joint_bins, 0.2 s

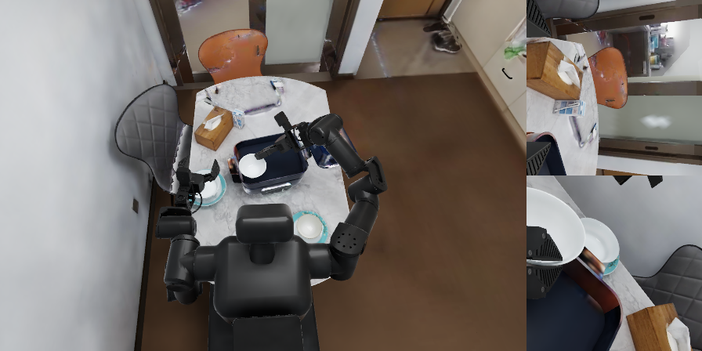R joints -71 -37 53 -86 -81 72 26, 509 -6 220, 1 76 -65, 78 -41 -47, 6. L joints 6 9 14 -157 13 69 -11, 480 227 273, 96 -16 -23, -17 -98 -2, 108. Camera -187 13 1293, 49 -3 -87, -4 -100 1

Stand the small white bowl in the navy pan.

130 130 136 136 140 118 138 0 128 128 128 128 128 128 128 255
